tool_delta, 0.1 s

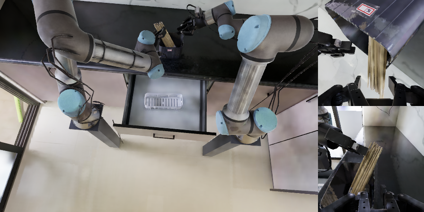R 139 914 847, -82 57 3, 3 -1 100, 26. L 22 894 828, 39 23 89, -74 65 16, 60. Camera 1054, 2 93 36, 100 -2 0

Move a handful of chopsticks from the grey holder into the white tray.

R498500513500500500499 L501501515500500501499
